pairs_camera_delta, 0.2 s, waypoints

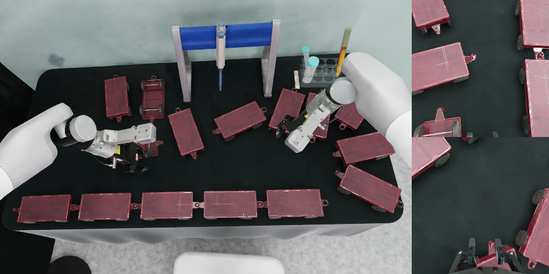R 236 2 863, -35 48 80, -75 -66 7, 31. L -188 74 870, 47 33 82, 6 91 -41, 31. Camera 886, -7 -40 -92

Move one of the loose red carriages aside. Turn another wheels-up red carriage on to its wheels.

R: position x=-6 y=-6 z=+3 rotation rx=+1.6 ry=-0.6 rz=-4.2 grip=+1 | L: position x=-36 y=-11 z=+8 rotation rx=+0.4 ry=-0.1 rz=-1.5 grip=+1
